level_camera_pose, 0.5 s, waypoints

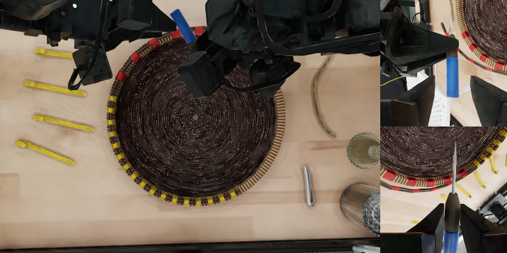R 18 519 107, -58 82 0, -62 -44 -65, 13. L -35 487 129, 82 57 -1, -57 82 0, 32. Camera 701, 1 100 0, 100 -1 0
R504630277442582500438456435013 L491622282582557499443582500032

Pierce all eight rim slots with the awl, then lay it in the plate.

R504630277442582500438456435000 L498627283582557498443582500019
